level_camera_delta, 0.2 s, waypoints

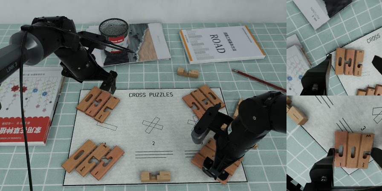R 179 539 242, -10 99 8, 62 0 78, 86. L -127 494 438, 20 95 23, 89 -8 -46, 99. Camera 560, 0 78 62, 100 0 0

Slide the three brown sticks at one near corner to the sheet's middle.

R500500500500500500496 L494502476485504502501
